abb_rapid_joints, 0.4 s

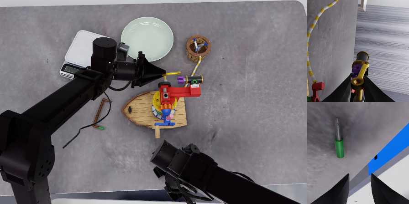R joints 58 95 57 -43 -16 115, 126 -18 51, -17 29 -94, -83 -55 -2, 26. L joints -19 126 87 8 64 -64, 445 -13 138, 5 -98 -22, 9 -21 97, 15. Camera 148 13 748, 32 0 -95, 0 -100 0
T_ROB_R: MoveAbsJ [57.6,94.5,56.8,-42.6,-15.8,114.6], vmax, fine, tool0;
T_ROB_R: g_MoveTo 25.9;
T_ROB_L: MoveAbsJ [-19.0,125.5,86.8,7.6,64.1,-63.9], vmax, fine, tool0;
T_ROB_L: g_MoveTo 14.6;

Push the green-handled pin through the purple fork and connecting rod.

T_ROB_R: MoveAbsJ [57.5,94.8,57.0,-44.0,-15.8,114.5], vmax, fine, tool0;
T_ROB_R: g_MoveTo 25.8;
T_ROB_L: MoveAbsJ [-19.1,125.8,87.1,8.6,64.4,-61.9], vmax, fine, tool0;
T_ROB_L: g_MoveTo 0.0;
